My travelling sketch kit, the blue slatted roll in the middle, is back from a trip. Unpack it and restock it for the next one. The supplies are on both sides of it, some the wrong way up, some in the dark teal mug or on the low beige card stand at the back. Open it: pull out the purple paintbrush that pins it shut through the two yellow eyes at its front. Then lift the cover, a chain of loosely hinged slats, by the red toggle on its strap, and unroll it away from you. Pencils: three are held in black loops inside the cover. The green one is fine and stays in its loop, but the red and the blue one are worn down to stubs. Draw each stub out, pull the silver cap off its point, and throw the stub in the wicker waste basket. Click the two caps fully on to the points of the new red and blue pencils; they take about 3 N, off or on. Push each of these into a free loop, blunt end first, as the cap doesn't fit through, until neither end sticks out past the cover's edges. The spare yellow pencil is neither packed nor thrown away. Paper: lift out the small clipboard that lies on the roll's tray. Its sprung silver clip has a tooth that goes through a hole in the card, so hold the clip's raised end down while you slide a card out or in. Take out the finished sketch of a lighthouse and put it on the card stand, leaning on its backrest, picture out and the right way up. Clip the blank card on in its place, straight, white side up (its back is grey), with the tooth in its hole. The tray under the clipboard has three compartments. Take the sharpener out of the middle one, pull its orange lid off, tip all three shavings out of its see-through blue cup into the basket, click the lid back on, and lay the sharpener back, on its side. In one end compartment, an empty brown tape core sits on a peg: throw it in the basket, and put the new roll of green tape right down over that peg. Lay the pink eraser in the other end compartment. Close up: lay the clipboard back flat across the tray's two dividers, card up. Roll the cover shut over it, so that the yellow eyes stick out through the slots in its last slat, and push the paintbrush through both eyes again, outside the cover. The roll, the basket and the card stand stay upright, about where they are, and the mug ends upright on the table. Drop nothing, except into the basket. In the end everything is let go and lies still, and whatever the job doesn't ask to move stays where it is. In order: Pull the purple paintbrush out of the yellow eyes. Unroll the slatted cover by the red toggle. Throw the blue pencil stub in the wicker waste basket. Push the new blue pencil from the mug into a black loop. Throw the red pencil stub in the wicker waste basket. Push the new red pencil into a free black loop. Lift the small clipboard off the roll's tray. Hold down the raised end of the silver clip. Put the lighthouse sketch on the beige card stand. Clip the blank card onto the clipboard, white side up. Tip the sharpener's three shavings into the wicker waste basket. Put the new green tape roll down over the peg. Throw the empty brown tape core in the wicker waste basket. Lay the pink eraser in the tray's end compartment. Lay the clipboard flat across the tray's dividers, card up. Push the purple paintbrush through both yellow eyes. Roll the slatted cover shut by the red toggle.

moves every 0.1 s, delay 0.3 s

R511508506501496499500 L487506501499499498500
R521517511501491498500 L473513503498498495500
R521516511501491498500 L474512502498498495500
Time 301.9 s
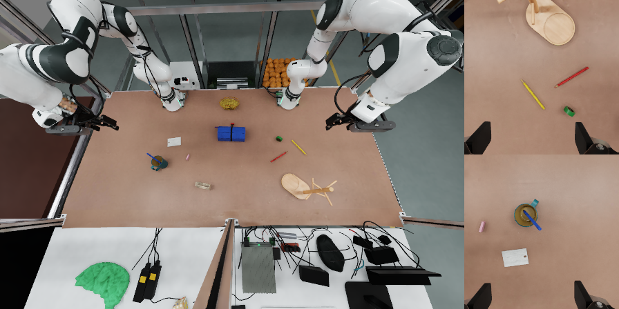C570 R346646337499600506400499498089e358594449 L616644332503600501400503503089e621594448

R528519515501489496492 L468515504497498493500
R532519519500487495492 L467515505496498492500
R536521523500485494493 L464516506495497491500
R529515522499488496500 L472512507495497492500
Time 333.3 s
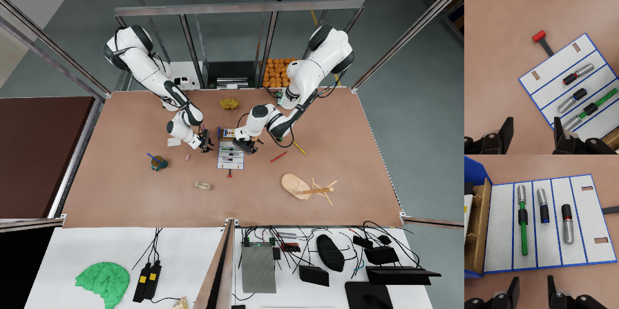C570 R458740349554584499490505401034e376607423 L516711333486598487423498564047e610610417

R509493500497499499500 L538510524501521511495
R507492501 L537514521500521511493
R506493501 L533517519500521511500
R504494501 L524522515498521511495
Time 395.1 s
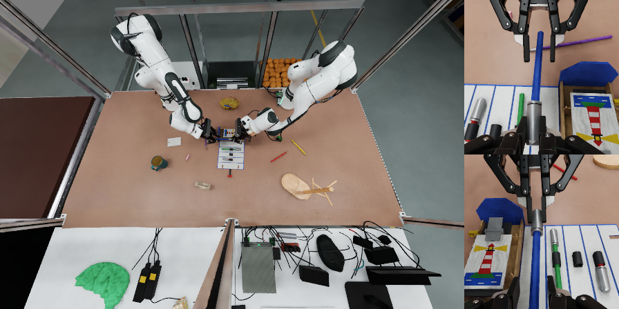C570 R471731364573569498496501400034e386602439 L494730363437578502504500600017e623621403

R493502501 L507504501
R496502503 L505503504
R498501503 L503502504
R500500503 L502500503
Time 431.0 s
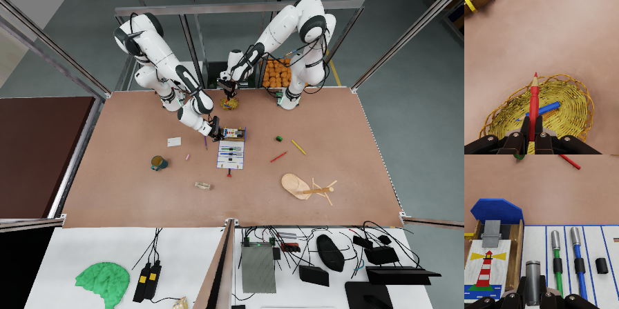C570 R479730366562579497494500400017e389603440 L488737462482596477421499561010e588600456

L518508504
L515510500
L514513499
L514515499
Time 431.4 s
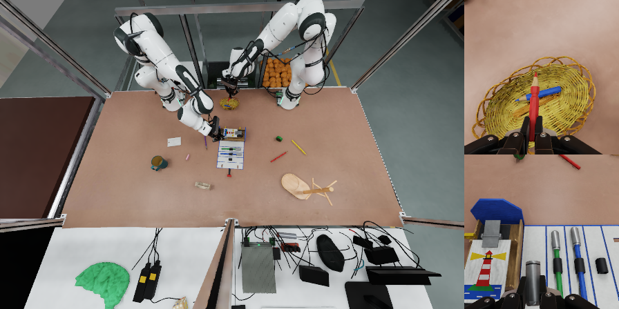C570 R478730366562579497494500400017e389603440 L491738466482595475416499555010e589600458

L513517501
L512519503502501497490
L511519505502501497490
L510517505502501497490
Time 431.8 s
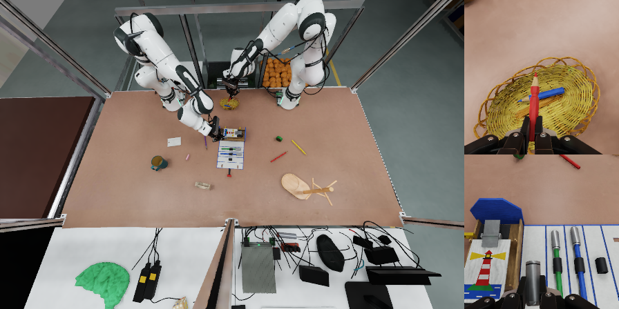C570 R478730366562579496494500400017e389603440 L492739465481594472416499554010e588600458

L509515505502502498490
L508512505502502498490
L507510505502502498490
L507510505502501498490
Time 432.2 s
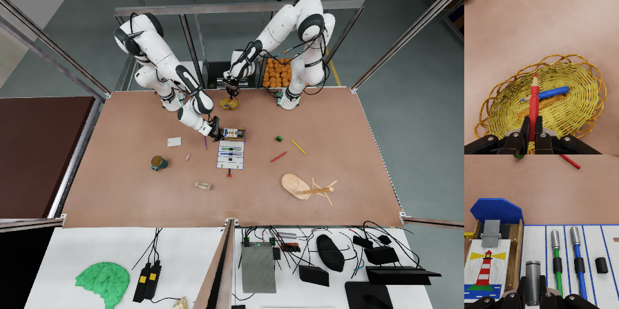C570 R478730366562579496494500400017e389603440 L493741465482594472416500554010e587600458

L507510505502501498490
L507509504
L506507503
L504504502
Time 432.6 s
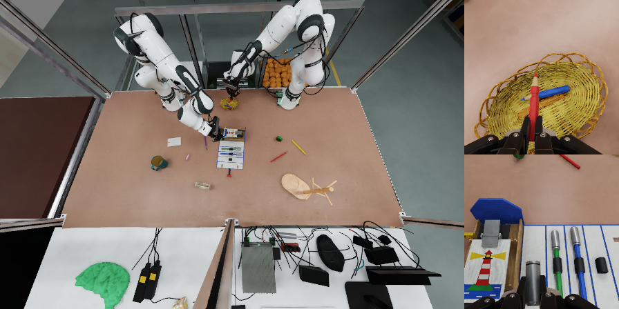C570 R478730366562579496494500400017e389603440 L493742465483595473416500554010e587601458

L501501501
hold
hold
L500498499
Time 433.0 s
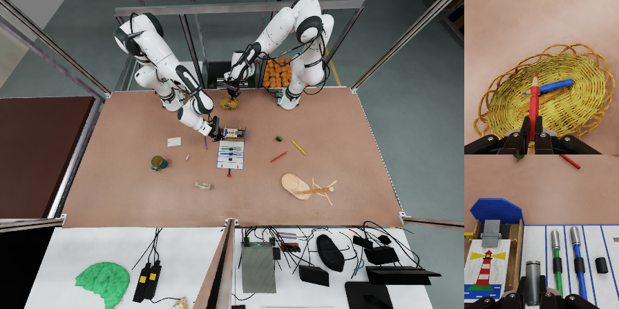C570 R478730366562579496494500400017e389603440 L495745466484595474416501554010e586601457

L500498498
L500499498
L500499498
hold
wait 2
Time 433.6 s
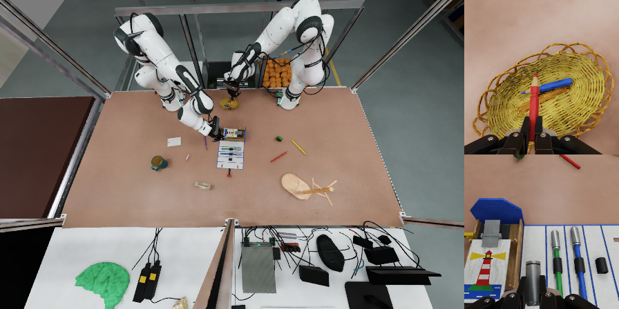C570 R478730366562579496494500400017e389603440 L495744466484595474416500554010e586601457

hold
hold
L501499501500501501524
L501499501500501501524
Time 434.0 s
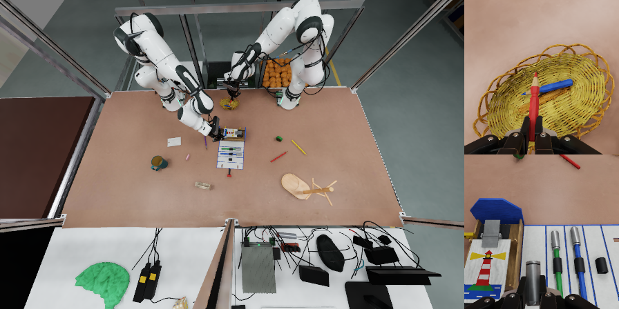C570 R478730366562579496494500400017e389603440 L495744466484595474416500554010e586601457

L501499500500500500524
L501498499500500500513
L501498499
L501498499
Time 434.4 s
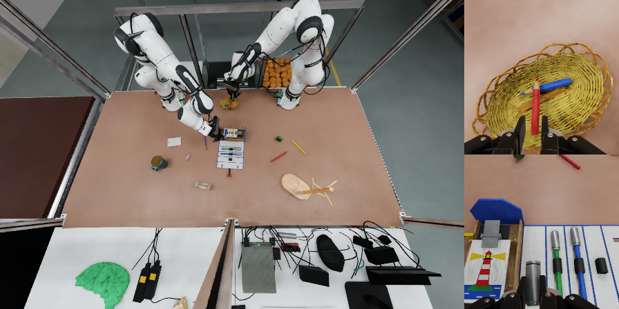C570 R479730365562579496494500400017e389603440 L495745466483595475417500555034e586601457

L501498500
L501498501
hold
hold
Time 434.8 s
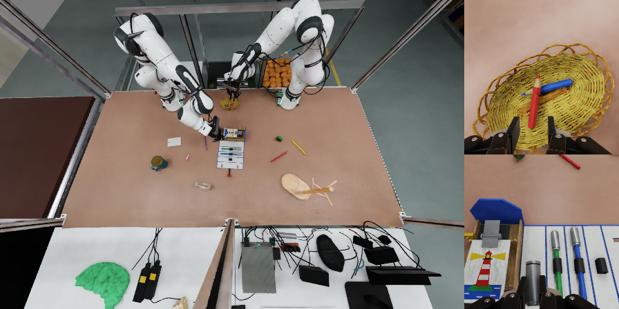C570 R479730365562579496494500400017e389603440 L495744466483595475417500555034e586601457

hold
L501485498
L502470497
L510467485500491500500
L518468472500483500500
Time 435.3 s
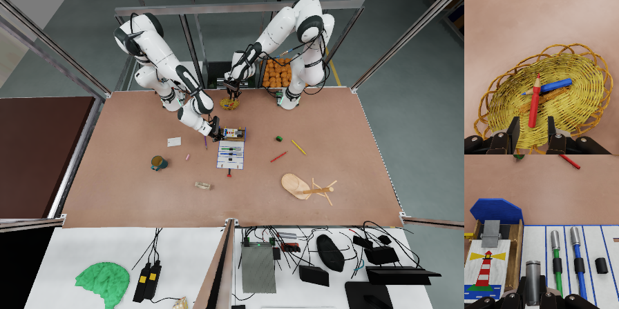C570 R479730365562579496494500400017e389603440 L495744466483595475417500556034e588600458

L527476462499477500500
L531483458500475499500
L526490468500480499500
L525492470501480499500
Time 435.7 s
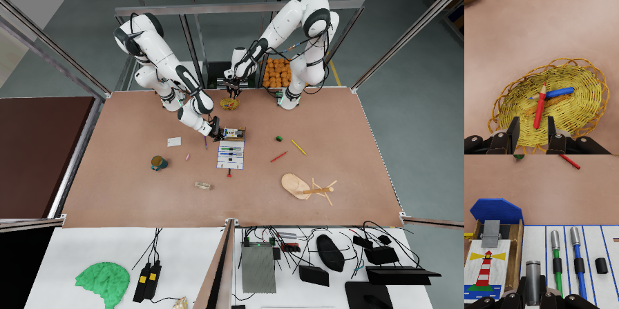C570 R479730365562579496494500400017e389603440 L496736462484596475412498548034e594597460

L525492470502478499500
L520493475502481499500
L521491471501479500500
L522490468501477500500
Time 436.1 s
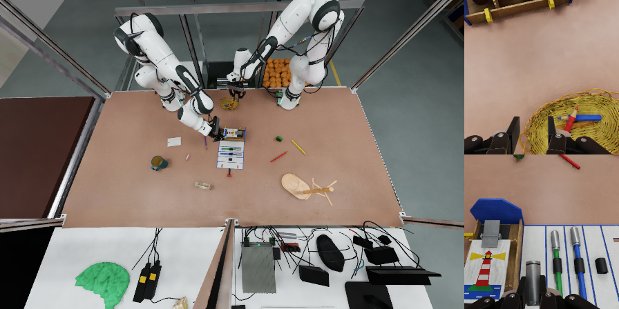C570 R479730365562579496494500400017e389603440 L504732450490596473404498527034e602595464

L519491475501480500500
L521491472501478500500
L523490470502476500500
L519492475502479499500
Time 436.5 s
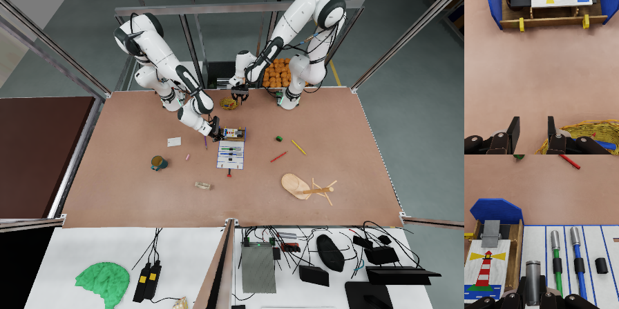C570 R479730365562579496494500400017e389603440 L509731441495596473401498512034e605594466

L521492472502478500500
L522492470502476500500
L519494477502480500500
L520494474502479499500
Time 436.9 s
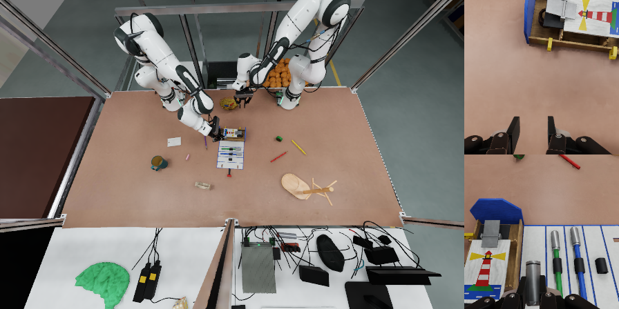C570 R479730365562579496494500400017e389603440 L516728431500596474400498491034e609593467

L522495471502477499500
L518495477502480499500
L519496474502478499500
L520496471502476499500
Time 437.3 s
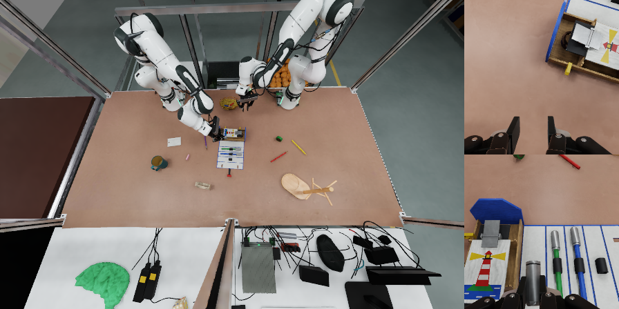C570 R479730365562579496494500400017e389603440 L522727421505597475404498472034e610593468

L516496477502480499500
L516496473502478500500
L517496471502476499500
L513496476502480499500
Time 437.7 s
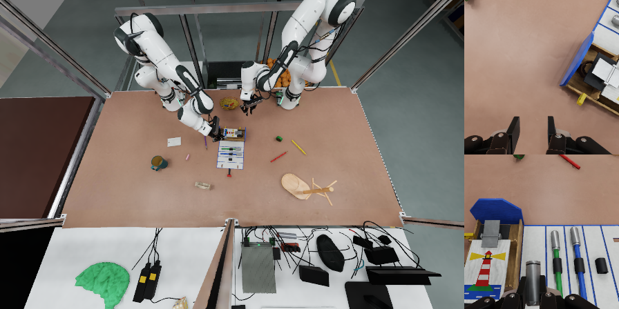C570 R479730365562579496494500400017e389603440 L529727412510597477411498454034e611593467

L514496473502479499500
L515498470502477499500
L511499476503479499500
L512501472503478499500
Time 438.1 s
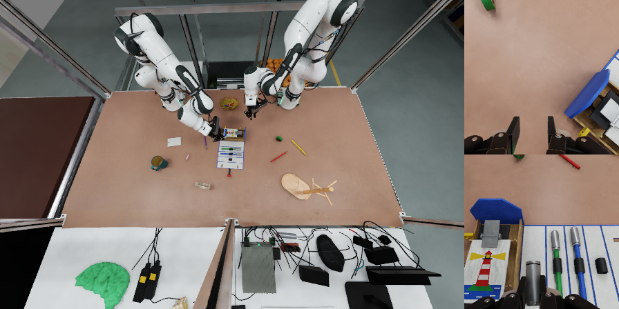C570 R479730365562579496494500400017e389603440 L535726403514597479421498439034e611593465

L513504469504476499500
L508506474504480499500
L509508471504479499500
L510510468504477499500
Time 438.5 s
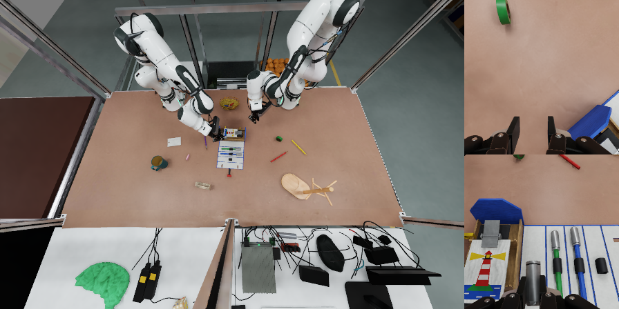C570 R479730365562579496494500400017e389603440 L542725394517597481434497425034e611593463

L507510473504480499500
L510511468504478498500
L512512465504477498500
L509511470504480498500
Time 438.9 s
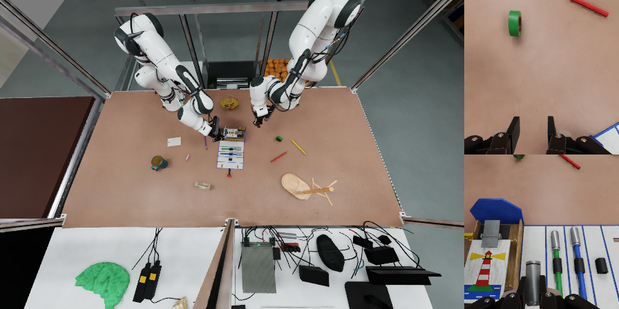C570 R479730365562579496494500400017e389603440 L548725386520597485450497414034e610593459

L511513466503479497500
L513515463503478497500
L511514467503480496500
L514516462502480496500
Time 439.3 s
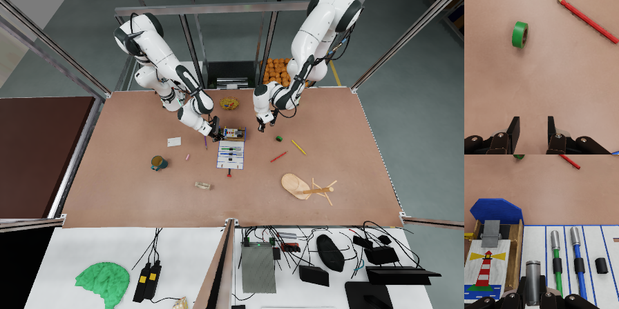C570 R479730365562579496494500400017e389603440 L553726378522597491467499406034e609594453

L516517459502478496500
L514516463502481496500
L516518460502480495500
L518520458502479495500
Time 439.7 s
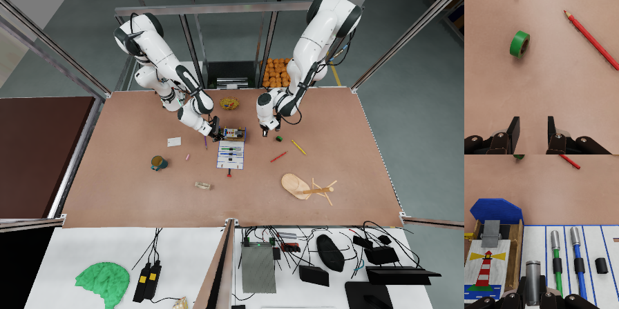C570 R479730365562579496494500400017e389603440 L558728369523597496486500401034e609596446

L515519463502481495500
L517521461502480495500
L519522459502478494500
L516520463502481494500
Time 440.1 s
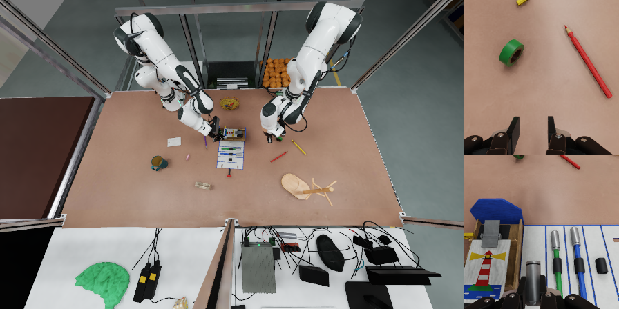C570 R479730365562579496494500400017e389603440 L564731359524597501505500400034e608599438

L517521461502480494500
L517521461502480495500
L517520463502481495500
L512518472502486495500
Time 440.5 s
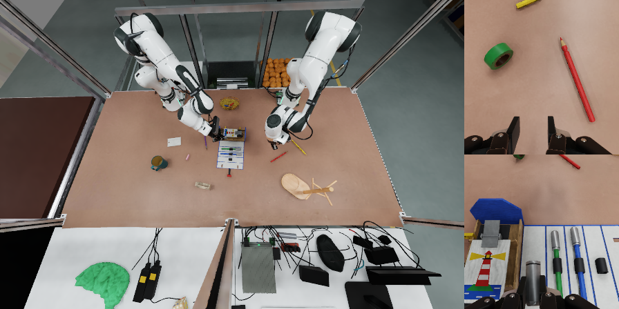C570 R479730365562579496494500400017e389603440 L569734350524597507523501403034e608602429

L509517477502487495500
L507516481502488496500
L507515482502489496500
L507515483502490496500e486518480
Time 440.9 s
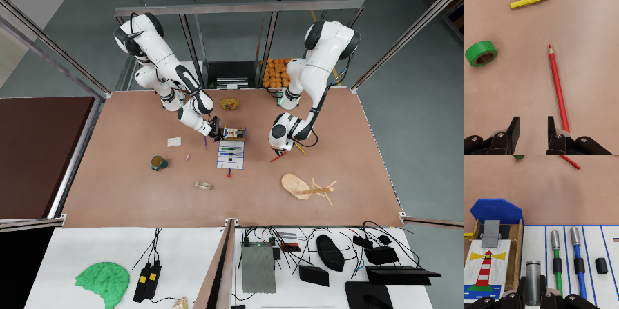C570 R479730365562579496494500400017e389603440 L574736341525596510536500407034e608606423

L506515485503490496500e485517481
L504515488503491496500
L501515490503491497500
L499515490503491497500
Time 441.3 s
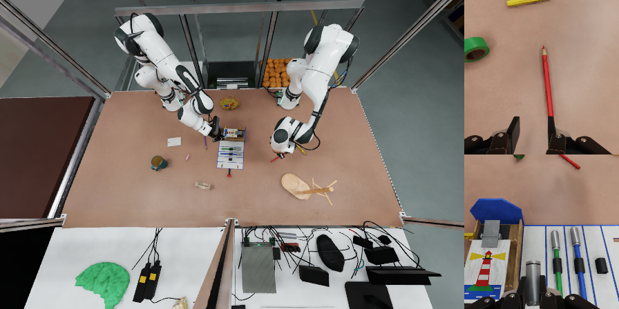C570 R479730365562579496494500400017e389603440 L577737337525596511543499410034e607608420

L500514491503492497500
L499513493503493497500
L498513495503494497500
L497512498504495497500
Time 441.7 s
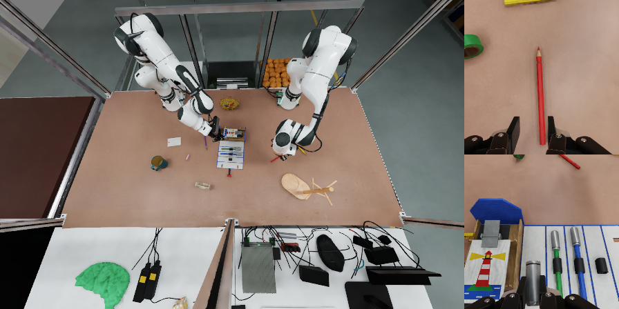C570 R479730365562579496494500400017e389603440 L579738334525596512547499412034e606609418

L497512499504496498500
L496512499503496498500e486511490
L497512499503496498500e486511491
L497511498503497498500
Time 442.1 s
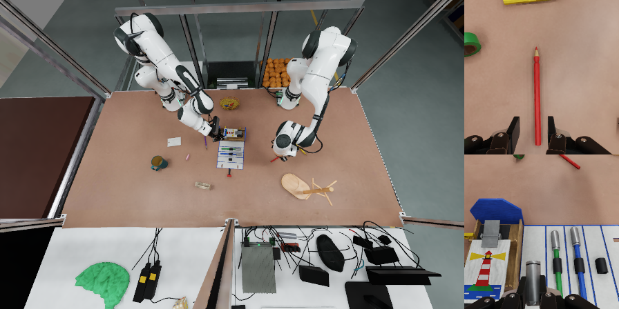C570 R479730365562579496494500400017e389603440 L579738334525596513549499413034e606610417

L497508497502498498500
L498504497
L500501497
L502498499
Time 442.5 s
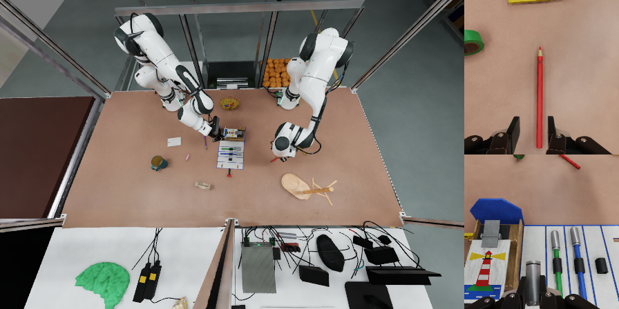C570 R479730365562579496494500400017e389603440 L578741334526595516551500414034e603612416

L502496501
L501497502
L500497503
L500497503
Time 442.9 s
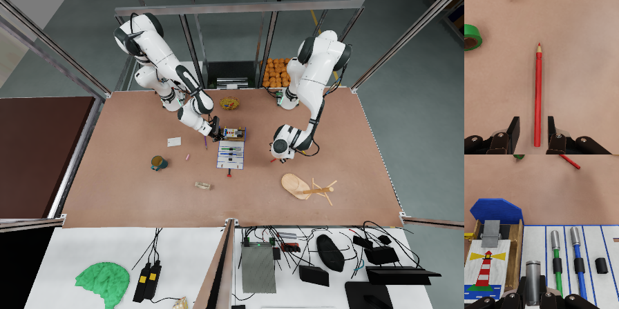C570 R479730365562579496494500400017e389603440 L578742333527595516552500415034e602613414

L500497503
L500497503
L501498503
L501498503
L501499503
L501500503
L501501503
L500501502
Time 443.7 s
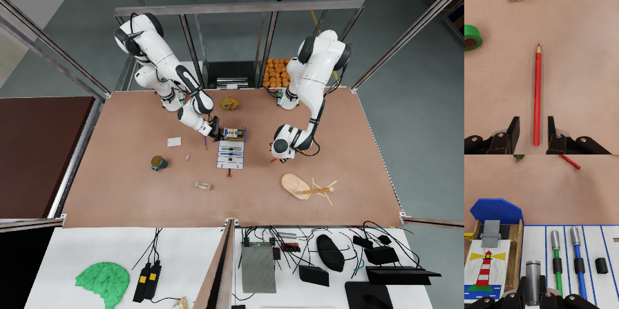C570 R479730365562579496494500400017e389603440 L578741332526595516552500415034e602613415

hold
hold
hold
hold
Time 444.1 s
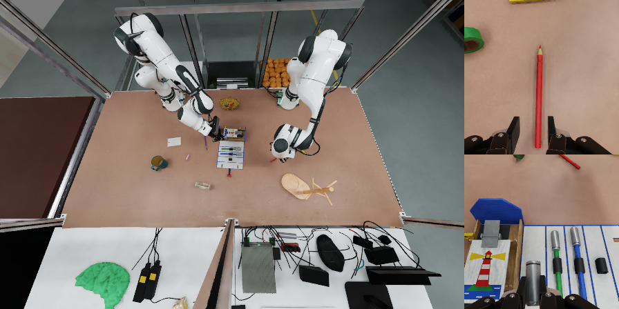C570 R479730365562579496494500400017e389603440 L578741333527595517552500415034e602613415

L503511499499501500500
L506521499498502501500
L509530501
L512534501499501500500
L513534500
L511527496e491511491
L509524494e489511491
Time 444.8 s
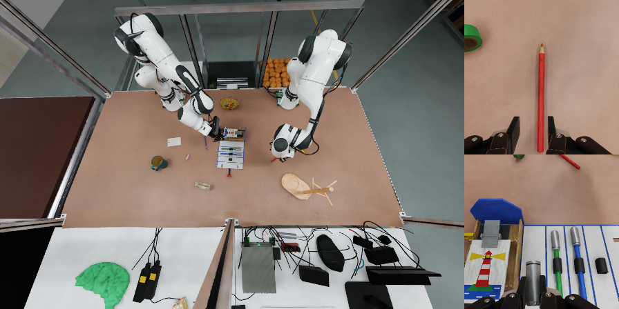C570 R479730365562579496494500400017e389603440 L579746336525595516552500414034e602613415

L507521494
L503519495
L502518496
L502516496
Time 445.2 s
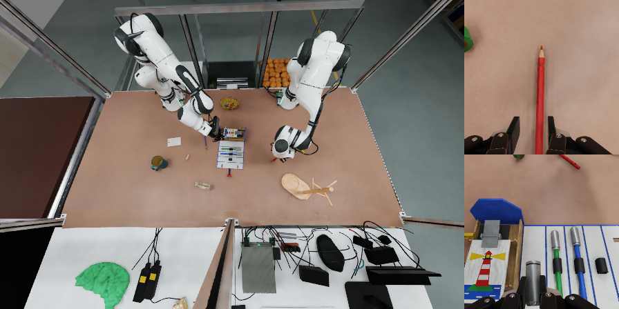C570 R479730365562579496494500400017e389603440 L582752336526595516553500415034e601614414

L503516495
L503516495e488510495
L503516495e487510495
L503516495501502500500
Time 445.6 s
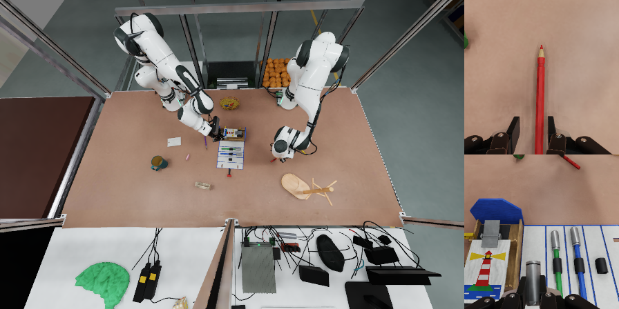C570 R479730365562579496494500400017e389603440 L583755337526595516553499415034e600615413

L502513495
L501511494
L501509493
L501508492
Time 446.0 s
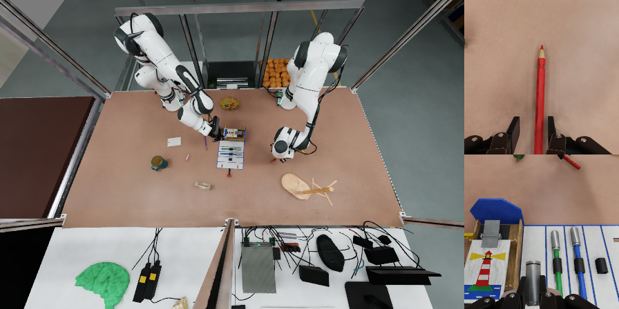C570 R479730365562579496494500400017e389603440 L583757338526595516553500415034e599616413

L501508492
L501508493
L500506494
L498504495
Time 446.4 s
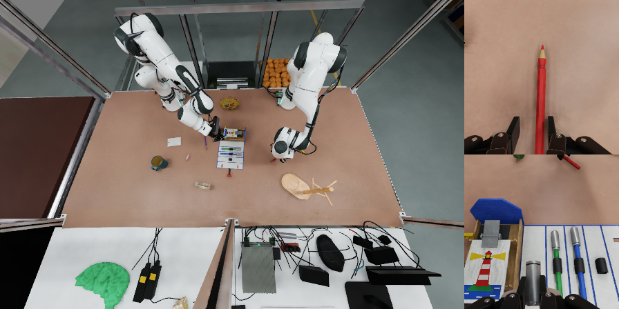C570 R479730365562579496494500400017e389603440 L584758338526595516553500415034e598617413

L498501496
L499499498
hold
L501499501
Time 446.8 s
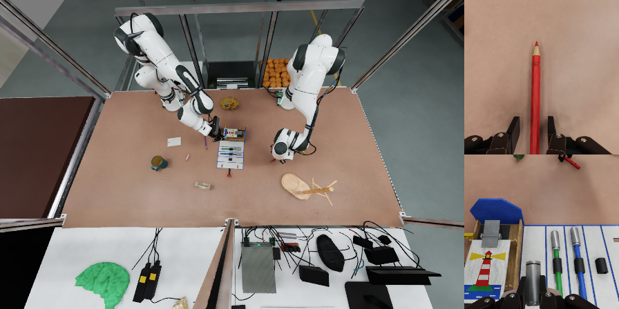C570 R479730365562579496494500400017e389603440 L584759336526595516551500414034e597618412

L501499502
L501499502
L501499502
L501499502
L501499502
L501499502
L501499502
L501499502500500500466
L501499502500500500466
L501499502500500500467
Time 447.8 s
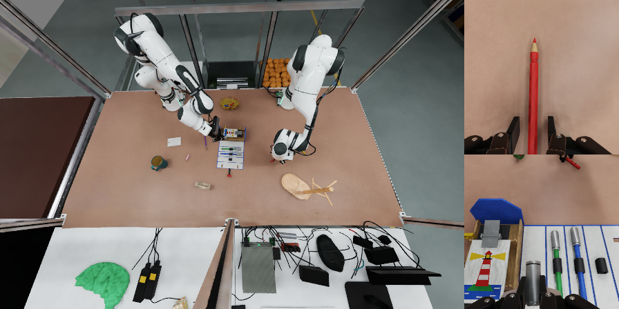C570 R479730365562579496494500400017e389603440 L583760335526595516551500414034e597618411

L500500503500500500485
L500500502500500500491
L500500502500500500491
L500500502500500500491
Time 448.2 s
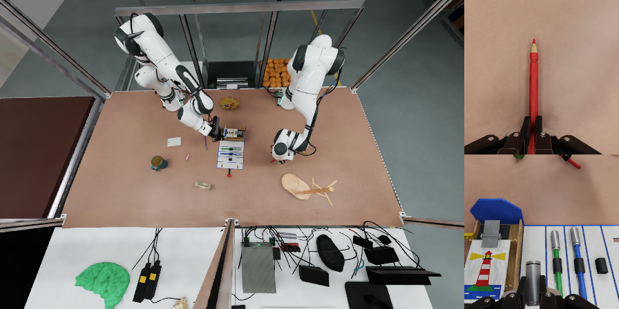C570 R479730365562579496494500400017e389603440 L584759335526595516551500414009e597618411

L500500502
L500500502
L500500502
L500500502
L500493502
L500486502
L499472502
L498459501
L494457502499506501491
L491462504497511503491
L488472507496518504491
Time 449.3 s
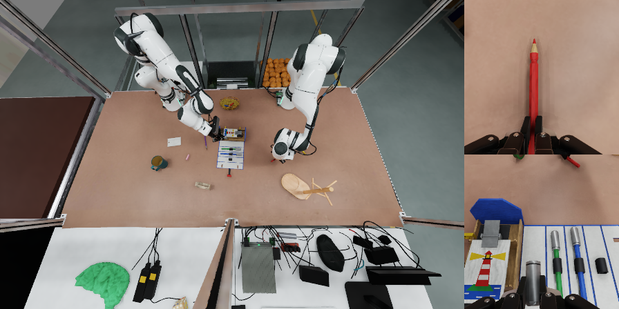C570 R479730365562579496494500400017e389603440 L584756336527595517552500414009e598616413

L486481509495523504491
L485486508494526504491
L485488507493527504491
L485487505492528505491
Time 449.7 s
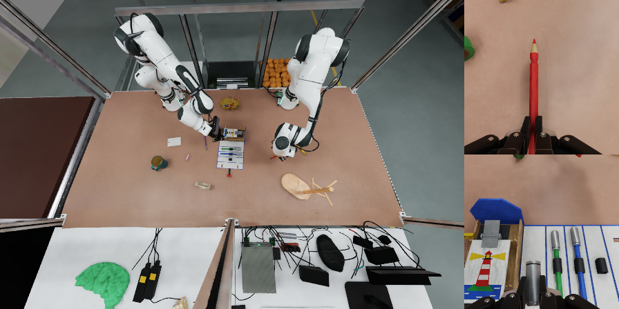C570 R479730365562579496494500400017e389603440 L580747338525596513542502409009e600611418

L486485504492528505491
L486483504492528505491
L487481504492528505491
L488482503495528506491
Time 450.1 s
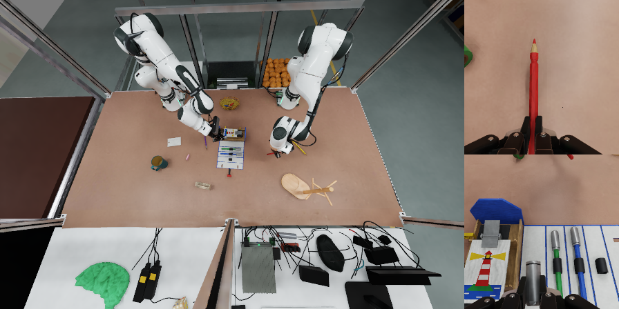C570 R479730365562579496494500400017e389603440 L574745342520598502514499401009e602606425

L491483502497528506491
L493484500499527507491
L493485499501526508491
L491485499502526508491
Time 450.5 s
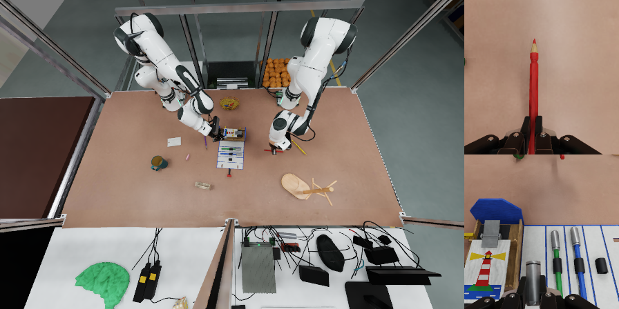C570 R479730365562579496494500400017e389603440 L570742345514599494486496401009e604603430

L490485499501526508491
L489485499501526508491
L489485499501526509491
L489484499501525509491
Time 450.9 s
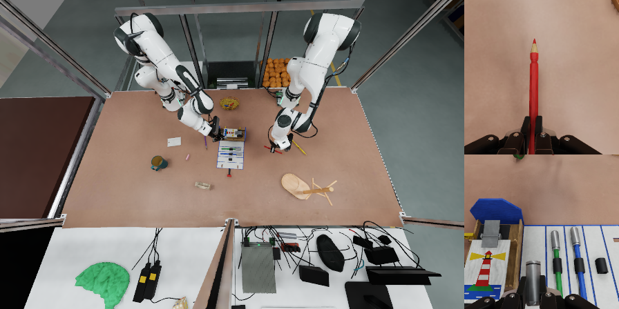C570 R479730365562579496494500400017e389603440 L568740346506600496460498408009e607601432

L490484499502525509491
L491483500502525508491
L491483501502526507491
L490483501503526507491
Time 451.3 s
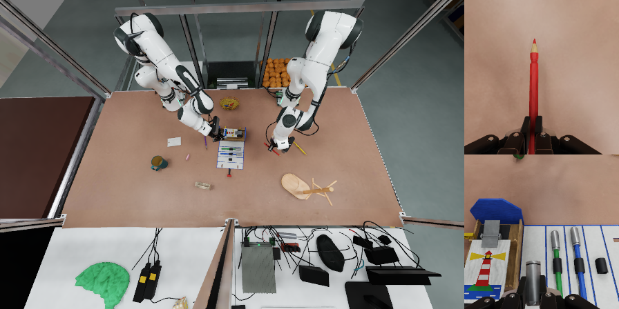C570 R479730365562579496494500400017e389603440 L565738347496600499437497422009e609600433

L489483500503526508491
L491485496502518506491
L494487493500510504491
L495489491500504502491
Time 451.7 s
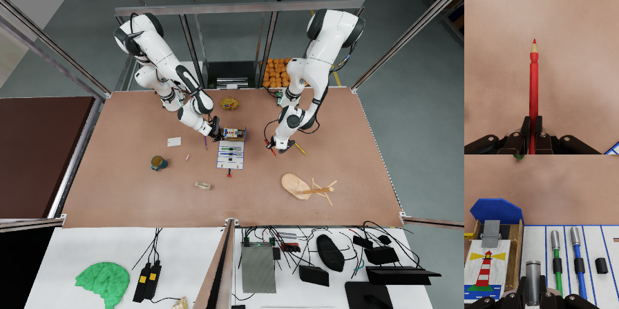C570 R479730365562579496494500400017e389603440 L563736350491599504420495440009e610600434

L495490492
L495490491
L496490491
L497492492
